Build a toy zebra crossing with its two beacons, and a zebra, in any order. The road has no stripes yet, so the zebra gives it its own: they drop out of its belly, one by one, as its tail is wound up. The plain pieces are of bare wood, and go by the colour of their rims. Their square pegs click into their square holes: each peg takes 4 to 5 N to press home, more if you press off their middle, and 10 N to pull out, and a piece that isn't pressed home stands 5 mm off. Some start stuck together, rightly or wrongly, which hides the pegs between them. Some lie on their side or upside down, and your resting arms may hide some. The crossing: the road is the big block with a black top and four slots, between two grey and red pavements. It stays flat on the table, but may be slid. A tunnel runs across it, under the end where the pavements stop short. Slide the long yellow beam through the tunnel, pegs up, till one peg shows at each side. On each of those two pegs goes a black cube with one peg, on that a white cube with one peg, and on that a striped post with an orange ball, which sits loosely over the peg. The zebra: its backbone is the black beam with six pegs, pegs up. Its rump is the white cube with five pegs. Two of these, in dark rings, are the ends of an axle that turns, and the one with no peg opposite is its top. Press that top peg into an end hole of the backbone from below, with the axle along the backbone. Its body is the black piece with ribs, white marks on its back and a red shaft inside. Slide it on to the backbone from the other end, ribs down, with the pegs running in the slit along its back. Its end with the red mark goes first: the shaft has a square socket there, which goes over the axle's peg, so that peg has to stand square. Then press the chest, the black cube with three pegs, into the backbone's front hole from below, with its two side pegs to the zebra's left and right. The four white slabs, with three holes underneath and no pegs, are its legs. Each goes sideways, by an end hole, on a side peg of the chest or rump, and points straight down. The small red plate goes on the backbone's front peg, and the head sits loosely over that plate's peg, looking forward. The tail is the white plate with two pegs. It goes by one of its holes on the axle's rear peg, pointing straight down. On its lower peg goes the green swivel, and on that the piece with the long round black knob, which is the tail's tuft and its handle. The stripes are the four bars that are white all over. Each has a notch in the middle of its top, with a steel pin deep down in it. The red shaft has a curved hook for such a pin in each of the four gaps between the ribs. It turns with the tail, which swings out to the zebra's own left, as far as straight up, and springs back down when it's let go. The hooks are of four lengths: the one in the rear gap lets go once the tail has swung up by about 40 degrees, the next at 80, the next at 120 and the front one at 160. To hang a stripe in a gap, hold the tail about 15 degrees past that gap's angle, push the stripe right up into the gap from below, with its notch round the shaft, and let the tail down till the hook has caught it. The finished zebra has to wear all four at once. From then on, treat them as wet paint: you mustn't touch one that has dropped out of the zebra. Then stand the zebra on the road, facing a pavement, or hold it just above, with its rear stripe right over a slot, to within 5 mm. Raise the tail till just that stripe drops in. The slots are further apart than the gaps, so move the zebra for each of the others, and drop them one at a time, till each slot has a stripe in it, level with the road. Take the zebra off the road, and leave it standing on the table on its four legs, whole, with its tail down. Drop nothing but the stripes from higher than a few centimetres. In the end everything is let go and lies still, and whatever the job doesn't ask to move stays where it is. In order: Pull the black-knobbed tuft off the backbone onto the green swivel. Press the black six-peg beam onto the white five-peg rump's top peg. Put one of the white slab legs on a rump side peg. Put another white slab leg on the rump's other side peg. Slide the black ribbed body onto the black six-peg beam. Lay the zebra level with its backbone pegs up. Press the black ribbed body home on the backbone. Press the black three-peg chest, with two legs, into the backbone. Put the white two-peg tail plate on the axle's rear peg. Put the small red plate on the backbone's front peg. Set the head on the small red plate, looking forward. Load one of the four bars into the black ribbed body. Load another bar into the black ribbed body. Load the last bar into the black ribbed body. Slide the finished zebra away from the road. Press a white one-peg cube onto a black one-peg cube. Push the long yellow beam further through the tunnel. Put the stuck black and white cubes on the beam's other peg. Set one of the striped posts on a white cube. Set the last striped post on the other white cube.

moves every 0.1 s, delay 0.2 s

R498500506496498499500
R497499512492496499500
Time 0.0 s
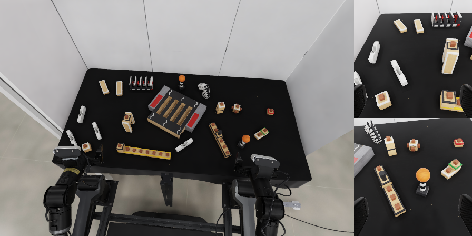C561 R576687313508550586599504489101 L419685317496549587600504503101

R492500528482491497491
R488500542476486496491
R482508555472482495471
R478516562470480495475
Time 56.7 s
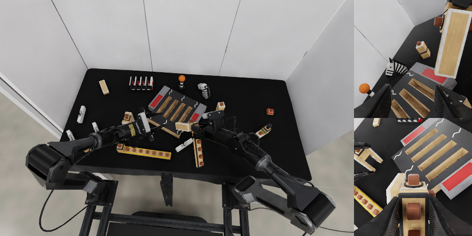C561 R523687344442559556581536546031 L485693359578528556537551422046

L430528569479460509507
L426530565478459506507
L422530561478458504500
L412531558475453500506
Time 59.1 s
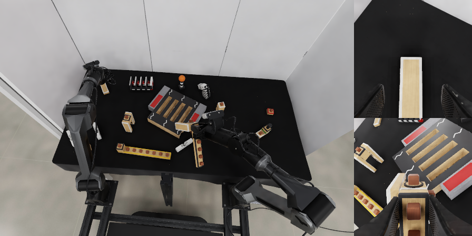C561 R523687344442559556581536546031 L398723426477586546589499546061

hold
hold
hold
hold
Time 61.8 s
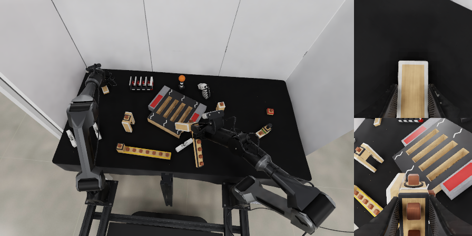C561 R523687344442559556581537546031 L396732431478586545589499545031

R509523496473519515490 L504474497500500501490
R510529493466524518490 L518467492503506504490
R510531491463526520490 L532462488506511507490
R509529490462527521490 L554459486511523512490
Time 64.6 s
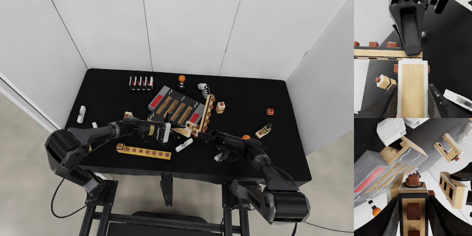C561 R531702342425546547435442452031 L514697340592538511479571432031

R496501493497499504490 L505500501
R496501493497499503490 L504499500
R497501495497499503490 L503499499
R498500497 L503498499
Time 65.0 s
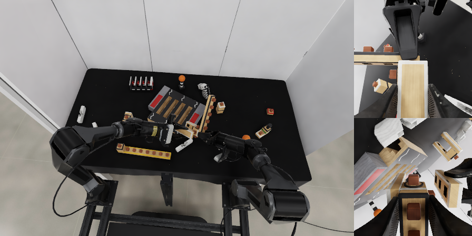C561 R531703341424545546436439453031 L515698341592538511479571432031

R498499498 L502499500
hold
hold
hold
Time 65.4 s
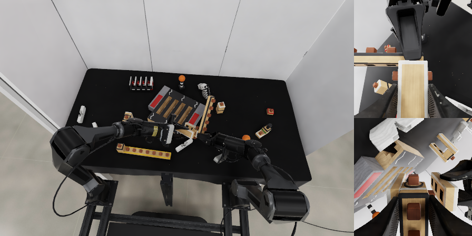C561 R530702341422544545437437454031 L516698341592538511480570432031

hold
L502500500
L503501501
L503501501
L502502502
L501501501
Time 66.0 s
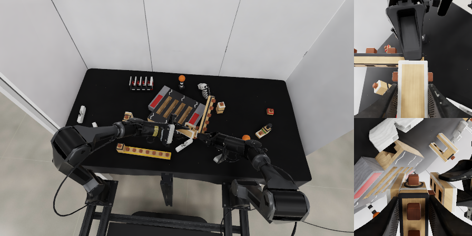C561 R530702341422544545438437454031 L516698341592537511480570432031

hold
hold
hold
hold
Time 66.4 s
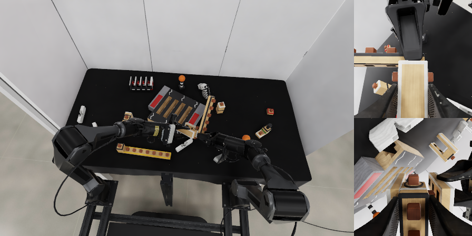C561 R530702341422544545438437454031 L517699341592537511480570432031

hold
L501501501
L502501501
L502502501
L502502501
L502503502
L502503502
L502502502
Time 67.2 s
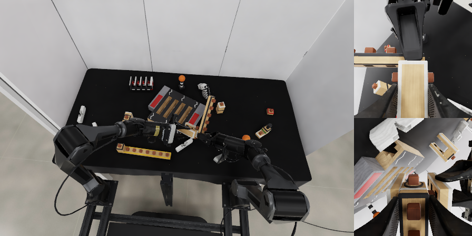C561 R530703341423544545437437454031 L517699341592537511480570432031

L502502501
hold
hold
hold
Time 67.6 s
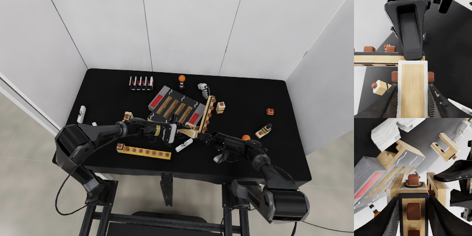C561 R530703341423545546437437455031 L518700342592538512480570432031

hold
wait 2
L500501500
R499499499 L500502501
R498498498501499501490 L500505502500500501490
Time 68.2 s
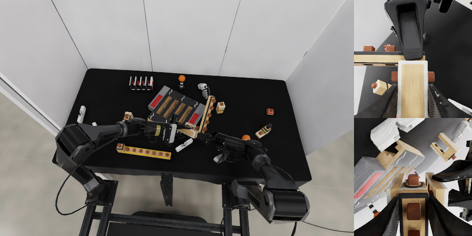C561 R530703341423544545437437455031 L518700342592538512480570432031

R497497497501498501490 L500507503499500502490
R495495497502497501490 L500509504
R494494496502496502490 L500511505499499503490
R493493495502496503490 L499512505499498502490
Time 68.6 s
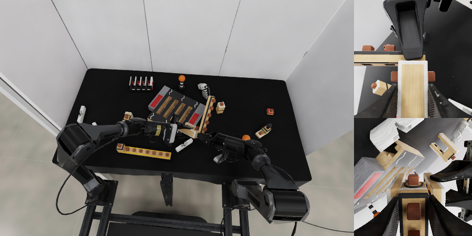C561 R530703341423544546437437455031 L519701343592538511480570432031

R492492494502495503490 L499512505
R492492494502495504490 L498512504
R492492494502494504490 L497511504498499502490
R492492494503494503490 L497510503498500503490
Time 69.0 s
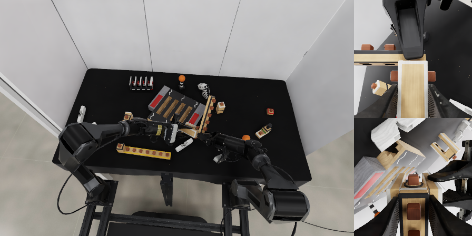C561 R530703341423544546437437455031 L519701343592537512480571432031

R492492494503495502490 L497509503497500504490
R492492494503496502490 L497509503497499505490
R492492494502496501490 L496509502497497505490
R493493494502497501490 L497509502499497504490
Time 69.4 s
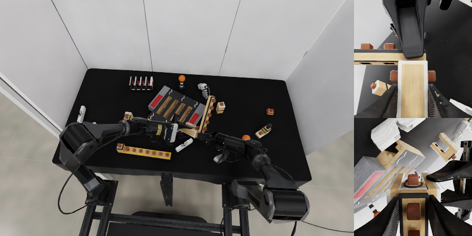C561 R530703341423544546437437455031 L519701343592538510479570432031

R493493494501497502490 L497509502500496504490
R493493494501496502490 L497507501500497502490
R494495495501496502490 L497507501
R496497496501497502490 L498504499499499501490
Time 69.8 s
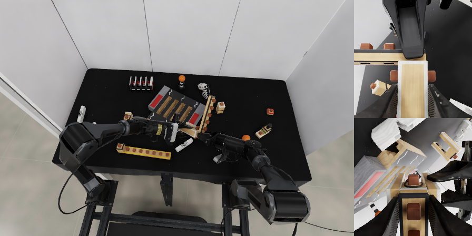C561 R530703341424545547436438455031 L519701343592538511479570432031

R499499498500498501490 L498501499499500501490
R501501500500500500490 L499498498500500500490
R503503501499501500490 L500495497500501499490
R504504502 L500495496
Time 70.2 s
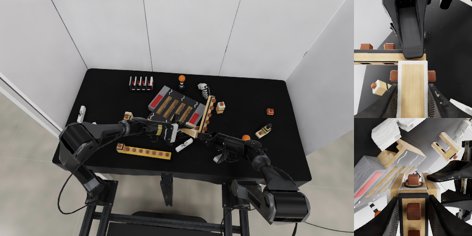C561 R530703341423545546436438455031 L519701343592538511479571432031

R504505502499502499490 L500494496
R504505502 L500495496
R504506502498502499490 L500495496
R504505503498502499490 L500495497
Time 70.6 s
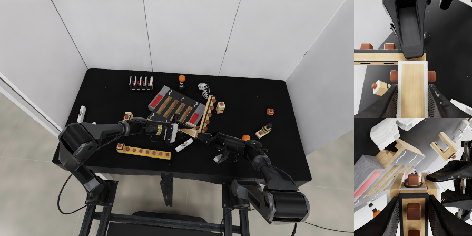C561 R530702341423544546437438454031 L519701343592537511479571433031

R504506503498502499490 L500495497
R504506503498502499490 L500496497
R504505503498502499490 L500495497
R504504503499502499490 L500495497
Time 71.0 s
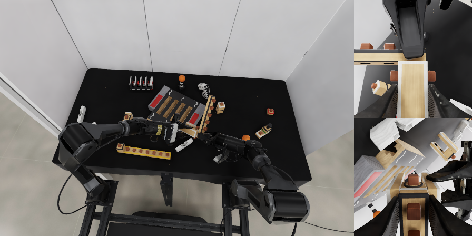C561 R530702341423544546437437454031 L519701343592538511479570432031

R504504502 L500495497
R504504502 L501496498
R504504502 L501497498
R503504502 L501497498
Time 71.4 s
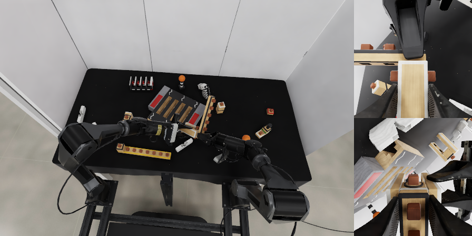C561 R530702341422544545438437454031 L519701343592538511479570432031

R503504502 L501497498
R503503502 L501497498
R503503502 L500498499
R503503502 L500498499
R503503502 L500498499
R503503502 L501498499
R503502501 L500498499
R502502501 L500498499
R502502502 L500498499
R502502501
R502501501
R502501501
R501502501
R501501501
hold
hold
R501501501
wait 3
L501499500500500499516
L501499500500500499516
L500499500500500499514
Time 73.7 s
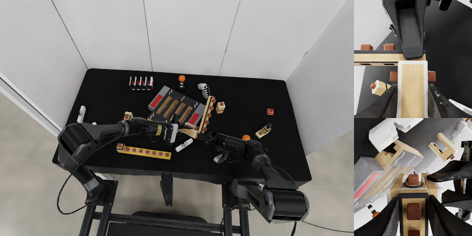C561 R530703341422544545438437454031 L519701343592538511479570432032

R494495495500497502490 L498510506500497503500
R490492493501495504490 L497515509499496505500
R491492493501495504490 L497515509499496505500
R493493495501496503490 L497513507499497505500
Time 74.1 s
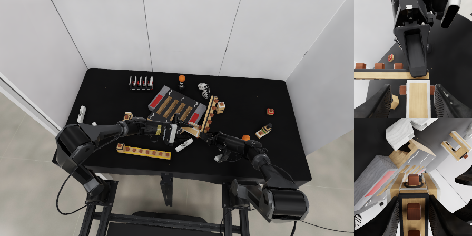C561 R533705343427548549433439458031 L520696341594533508481572434046

R495495497501497502490 L497510505499498504500
R498497499 L498506503
R499498500 L492500500
L486496498
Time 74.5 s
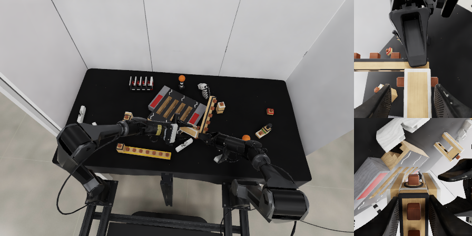C561 R531704341424545546436437456031 L520699342593536511480571433046

L477487504498497498500
L472476510497493495500
L472469531493484490500
L473467549489476486500
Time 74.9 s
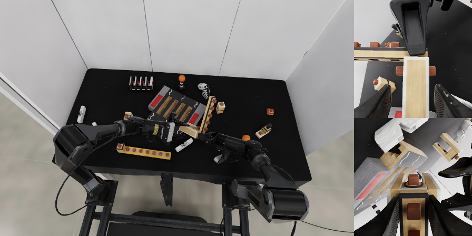C561 R531704341424545546436437456031 L513698345592537514483569430046

L472474566486468482506
L470478578485463480506
L463488584485460481511
L457498585485459483509
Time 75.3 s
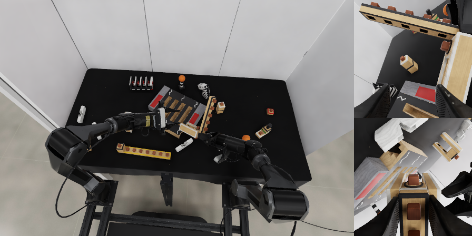C561 R531704341424545546436437456031 L505690363588526539517559421051

L450508579486460484512
L445513575486460485508
L439519567486460487512
L435523562486460488509
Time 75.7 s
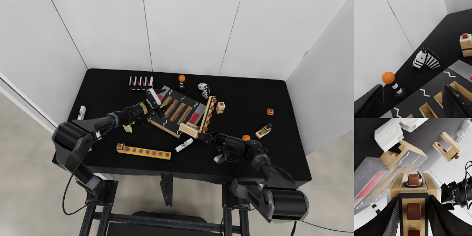C561 R531704341424545546436437456031 L490694390566524571561537430066

L432530553485461488506
L429535547484461488500
L429539537483462488500
L430541530483462488500
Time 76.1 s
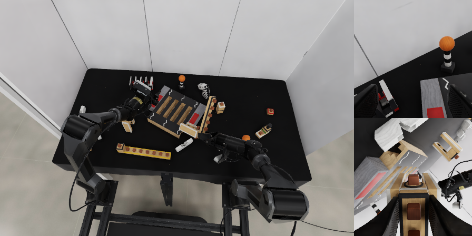C561 R531704341424545546436437456031 L468705408533533589590517460075

L443534520486469490500
L455526514489475492500
L474513508494486495500
L488503505498493498500
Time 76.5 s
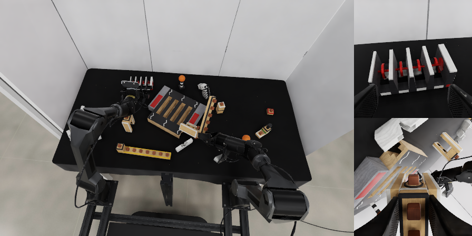C561 R531704341424545546436437456031 L448719415503548588600501496075

L496497503
L499495503
L500495503
L500494503
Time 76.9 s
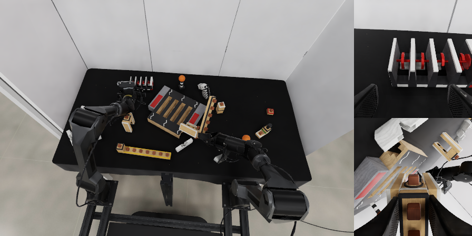C561 R531704341424545546436437456031 L445721416498550586600499503075

L500494503
L500495502
L500496501
L500497501
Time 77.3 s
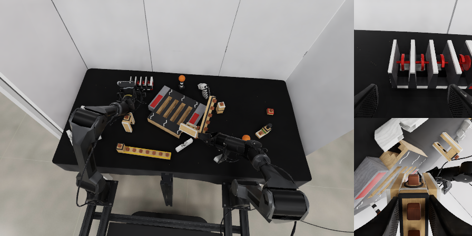C561 R531704341424545546436437456031 L445720416498550587600499502075

L500497501
L500498501
hold
hold
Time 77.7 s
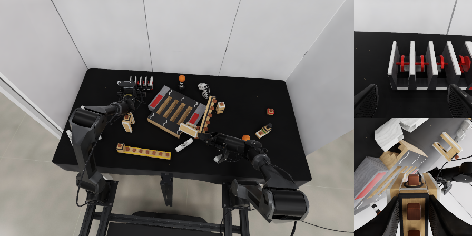C561 R531704341424545546436437456031 L445720416498550587600500502075

L500499504
L500500508
L500504515
L499511520
L499515520
L499516517
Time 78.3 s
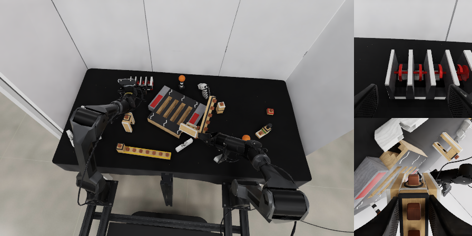C561 R531704341424545546436437456031 L446719421498548588600499502075

L500513511
L500510507
L501507504
L501506502
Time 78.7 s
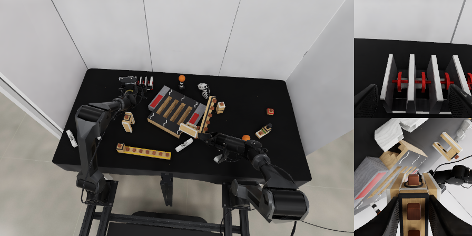C561 R531704341424545546436437456031 L445722426498548588600499503075

L501506500
L500506499
L500506499498502501460
L500506499498502501460
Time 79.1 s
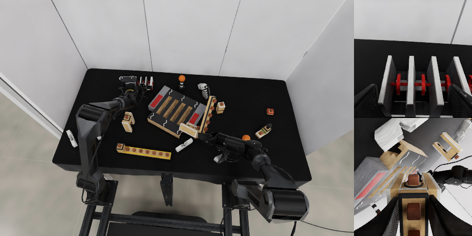C561 R531704341424545546436437456031 L445722426498548588600499503075

L501505499499502500460
L501504499499501500460
L501504499499501500460
L501504498
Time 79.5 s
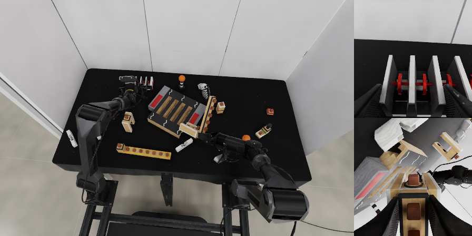C561 R531704341424545546436437456031 L445723427499548588600499502063

L500504499
L500503499
L501503499
L501503498
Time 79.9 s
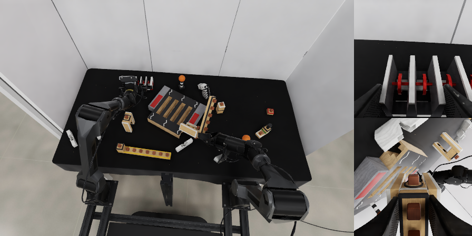C561 R531704341424545546436437456031 L445723427499548588600499502063

L500503499
L500503499
L500503499
L500503499
L500502499
L500502499
L500502499
L500502499
L500502499
L500502499
L500502499
hold
L500502499499500500514
L500502499499500501514
L500502499499500500513
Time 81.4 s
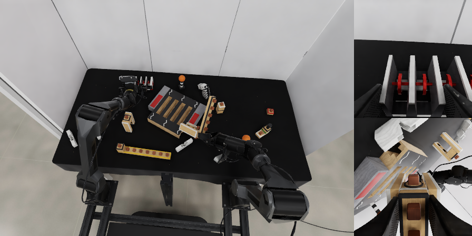C561 R531704341424545546436437456031 L445723427499548588600499502063

L499493503
L498485506505498499500
L498484506505499499500
L499485505504499500500
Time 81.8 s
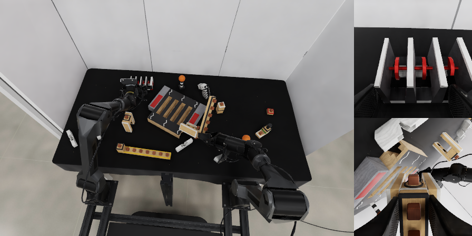C561 R531704341424545546436437456031 L445728425500553585600500500076

L499487505504499500500
L499489504503499500500
L499495502
L500501500
L500503499
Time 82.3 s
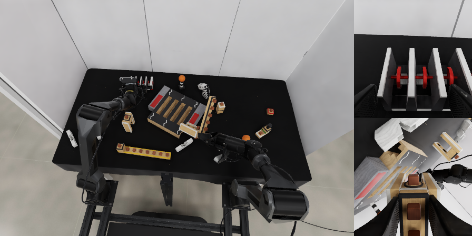C561 R531704341424545546436437456031 L445725426499550587600499501076

L500503499
L500504498
L501505498
L501505498500500500460
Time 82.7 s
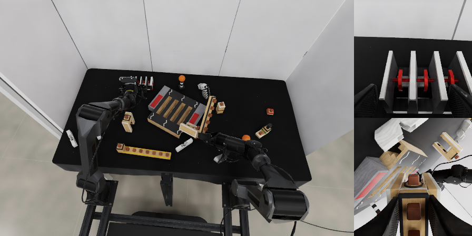C561 R531704341424545546436437456031 L445724426499549587600500502076

L501504498500500500460
L501505498499501500460
L501505498499501500460
L501504499499501500460
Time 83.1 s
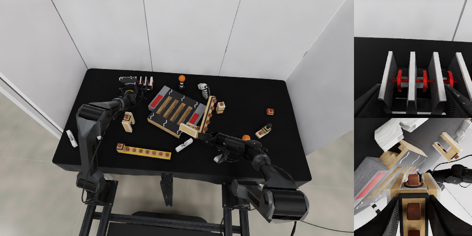C561 R531704341424545546436437456031 L445724426499549587600499502064

L501504499
L500504499
L500504499
L500504499
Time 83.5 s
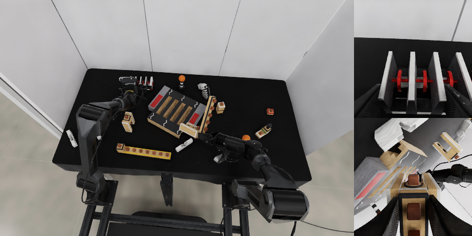C561 R531704341424545546436437456031 L445724426499548588600499502064

L500503499
L500503499
L500503499
L500503499
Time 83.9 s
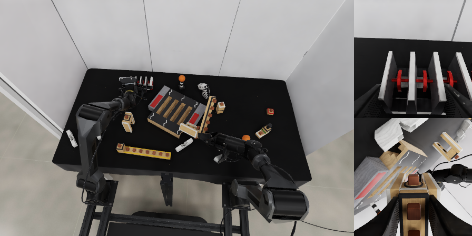C561 R531704341424545546436437456031 L445724426499548588600499501064

L500503499
L500502499
L500502499
L500502499
L500502499
L501502499
L501502499
L500502499
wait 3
L500491499
L500481499
L500477500
L500474501
L500475504503499500490
L500476506504499500490
L500477507505499500490
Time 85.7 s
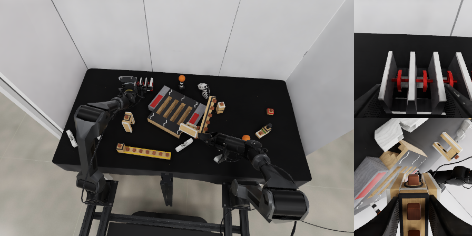C561 R531704341424545546436437456031 L445723424500553584600499501064

L500477507506499500490
L500477507506499500490
L500477507506499500490
L500478507506499500490
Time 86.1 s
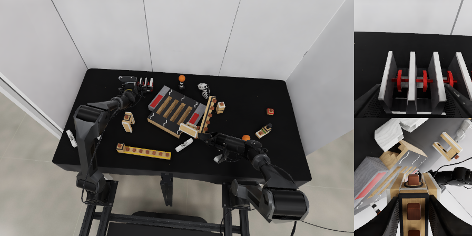C561 R531704341424545546436437456031 L445723424500554584600500501064

L500481506506499499490
L500486504504499499490
L499492503503499500490
L499495502
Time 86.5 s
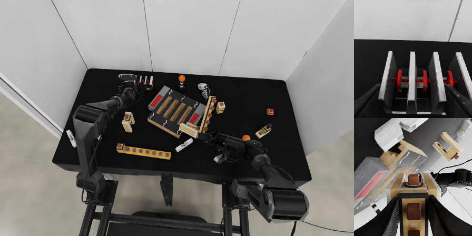C561 R531704341424545546436437456031 L445719425500551586600499501064

L499498501
hold
hold
hold
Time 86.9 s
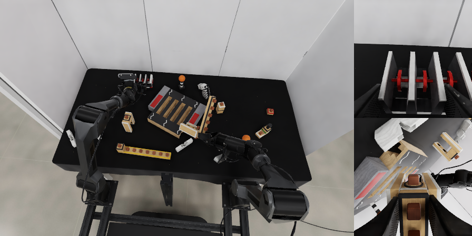C561 R531704341424545546436437456031 L445718426499550587600500501064

hold
R499498503504497498490 L505491499501501498490
R497496505508494495490 L509481498502502496490
R493492512517486490490 L520459494504505492490
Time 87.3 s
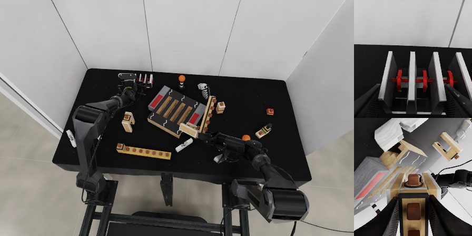C561 R531703341424545547436438455031 L445718426499550587600500501064

R490491517523480486490 L529443490505508488490
R488490521530475482490 L536432481505510483490
R486490522533472481490 L539427474504510479490
R484491522534470481490 L536435468501509476490
